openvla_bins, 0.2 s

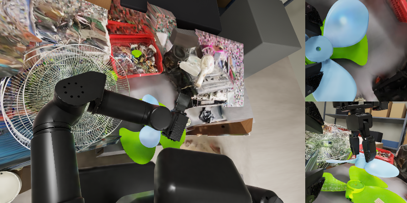R 66 264 762, -51 -82 28, -9 37 92, 68. L 30 89 859, -22 2 98, 89 42 19, 54. Camera 923, 35 -31 -88

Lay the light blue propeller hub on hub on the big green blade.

128 128 128 128 128 128 212 124 155 150 132 127 124 125
